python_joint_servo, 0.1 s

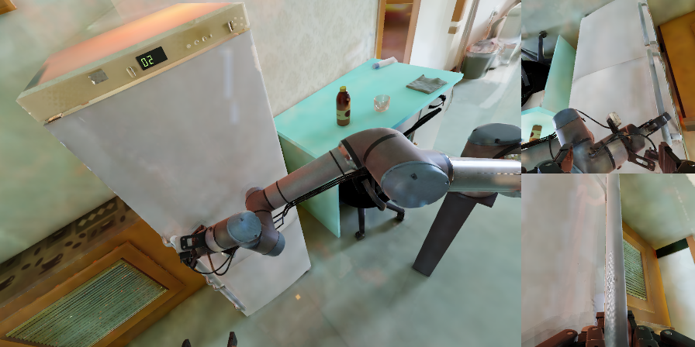R joints 143 -24 43 -168 -105 10, 566 411 173, 71 50 -50, -58 82 0, 25. L joints 113 -142 151 -135 -141 48, 243 472 303, 64 -57 -51, 67 75 0, 87. Camera 12 381 808, 62 -39 -68, -69 -67 -25
right.servo_j([2.497, -0.421, 0.759, -2.926, -1.834, 0.175])
right.gripper.move(0.025)
left.servo_j([1.972, -2.476, 2.628, -2.350, -2.461, 0.839])
left.gripper.move(0.087)

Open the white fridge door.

right.servo_j([2.500, -0.423, 0.763, -2.928, -1.836, 0.176])
right.gripper.move(0.000)
